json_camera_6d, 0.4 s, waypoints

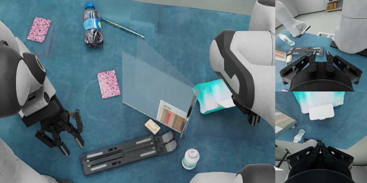R 295 67 1082, 4 77 64, 100 -9 4, 1. L -179 149 1171, 47 82 34, -88 46 10, 36. Camera 1219, 0 -36 -93
{"right": {"position": [0.295, 0.067, 1.082], "rotation": [-0.086, -0.634, 0.768, 0.995, -0.088, 0.039], "gripper": 0.001}, "left": {"position": [-0.179, 0.149, 1.171], "rotation": [0.078, 0.341, -0.937, -0.881, 0.464, 0.096], "gripper": 0.036}}

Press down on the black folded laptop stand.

{"right": {"position": [0.244, 0.111, 1.012], "rotation": [0.058, -0.818, 0.573, 0.989, -0.030, -0.144], "gripper": 0.000}, "left": {"position": [-0.179, 0.150, 1.171], "rotation": [0.077, 0.341, -0.937, -0.880, 0.465, 0.096], "gripper": 0.036}}
